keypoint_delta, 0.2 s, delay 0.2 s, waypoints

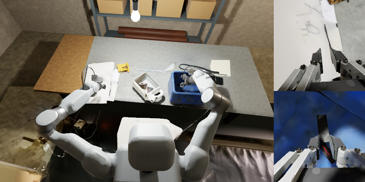R 387 1169 814, -17 93 32, 88 0 47, 22. L -291 1101 774, 7 81 58, 99 0 -12, 18. Camera 1240, -1 84 55, 100 1 0

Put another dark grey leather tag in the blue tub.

R500516500489501495512501508 L500500501505500498496500499
